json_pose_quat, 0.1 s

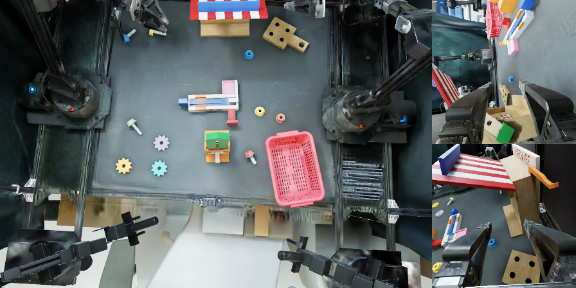R 309 -208 200, 2 97 -24, 97 -7 -23, 48. L 235 179 134, -59 -77 -25, 1 30 -95, 41. Camera -311 -21 1048, 18 1 -98, 6 -100 0
{"right": {"position": [0.309, -0.208, 0.200], "rotation": [0.482, -0.624, -0.481, -0.384], "gripper": 0.048}, "left": {"position": [0.235, 0.179, 0.134], "rotation": [0.249, -0.188, -0.766, 0.562], "gripper": 0.041}}

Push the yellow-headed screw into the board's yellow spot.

{"right": {"position": [0.302, -0.251, 0.137], "rotation": [0.428, -0.654, -0.446, -0.436], "gripper": 0.053}, "left": {"position": [0.218, 0.208, 0.127], "rotation": [0.188, -0.315, -0.795, 0.483], "gripper": 0.042}}
